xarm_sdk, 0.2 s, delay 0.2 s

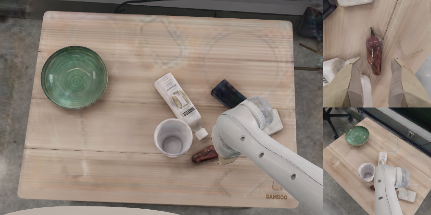R 408 -218 71, -3 11 -99, -96 -27 0, 76. Camera 157 -54 1339, 28 0 -96, 0 -100 0
arm.set_servo_cartesian([408.2, -217.6, 71.1, -180.0, 6.8, -74.5])
arm.set_gripper_position(407)

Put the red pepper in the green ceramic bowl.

arm.set_servo_cartesian([410.5, -217.5, 55.8, -180.1, 6.8, -74.4])
arm.set_gripper_position(405)
